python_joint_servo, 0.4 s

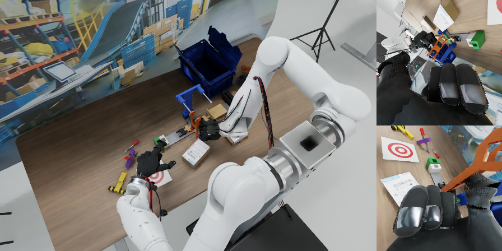R joints 11 -92 -56 -109 -160 -47 -9, 410 46 144, 89 45 2, 1 -6 100, 25, tips -12 -120 191, -10 -164 191, -19 -128 102, 4 -122 105, 16 -120 95. L joints 126 -34 -102 -98 4 -52 -6, 317 254 216, -14 -94 -33, 98 -17 8, 67, tips -39 94 196, -38 180 201, -21 118 118, -1 114 120, 10 115 110. Camera -109 453 1187, 43 -31 -85, -58 -81 0
right.servo_j([0.190, -1.607, -0.979, -1.904, -2.798, -0.827, -0.160])
right.gripper.move(0.025)
right.move_thumb(-0.012, -0.120, 0.191)
right.move_index(-0.010, -0.164, 0.191)
right.move_middle(-0.019, -0.128, 0.102)
right.move_ring(0.004, -0.122, 0.105)
right.move_little(0.016, -0.120, 0.095)
left.servo_j([2.200, -0.600, -1.775, -1.711, 0.064, -0.916, -0.100])
left.gripper.move(0.067)
left.move_thumb(-0.039, 0.094, 0.196)
left.move_index(-0.038, 0.180, 0.201)
left.move_middle(-0.021, 0.118, 0.118)
left.move_ring(-0.001, 0.114, 0.120)
left.move_little(0.010, 0.115, 0.110)

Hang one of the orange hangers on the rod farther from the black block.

right.servo_j([0.227, -1.654, -1.022, -1.869, -2.717, -0.771, -0.103])
right.gripper.move(0.014)
left.gripper.move(0.070)
left.move_index(-0.037, 0.180, 0.201)
